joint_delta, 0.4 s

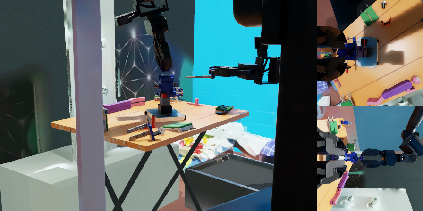R joints -30 -56 98 -70 -60 -71 35, 307 -154 152, 32 95 3, 95 -32 2, 11. L joints -88 33 -100 -118 -149 -58 46, 366 18 177, -7 -23 -97, 94 -35 1, 21. Camera -696 858 311, 78 -60 -20, -61 -79 0

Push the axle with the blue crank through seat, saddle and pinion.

R500500500500500500500489 L501488482514484519507479
